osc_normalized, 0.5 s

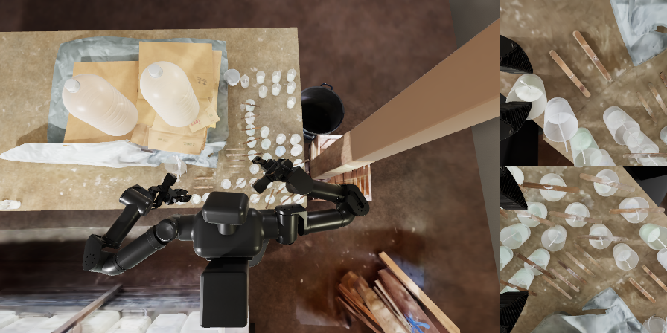R 264 -144 268, 18 30 -94, 68 66 34, 90. L 145 265 117, 6 -50 -87, -64 -68 35, 33. Camera 75 -84 1465, 17 0 -99, -2 -100 0

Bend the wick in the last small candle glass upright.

[0.000, 0.000, 0.000, 0.000, 0.000, 0.000, -0.71, -0.087, -0.110, -0.002, 0.002, -0.004, 0.000, 0.40]
